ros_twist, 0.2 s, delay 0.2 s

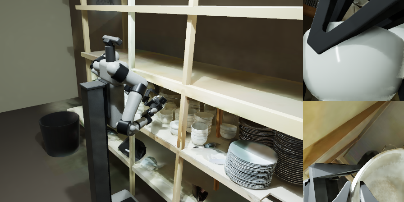R 352 23 265, 69 63 37, 66 -34 -67, 8. L 372 56 232, 47 -84 -29, -53 0 -85, 88. Camera -761 -1414 906, 56 75 -34, 80 -60 0

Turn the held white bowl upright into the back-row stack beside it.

right_twist: {linear: {x: -0.001, y: -0.009, z: 0.006}, angular: {x: 0.00, y: 0.00, z: 0.00}}
right_gripper: {position: 0.000}
left_twist: {linear: {x: -0.004, y: 0.017, z: -0.001}, angular: {x: 0.00, y: 0.00, z: 0.00}}
left_gripper: {position: 0.090}
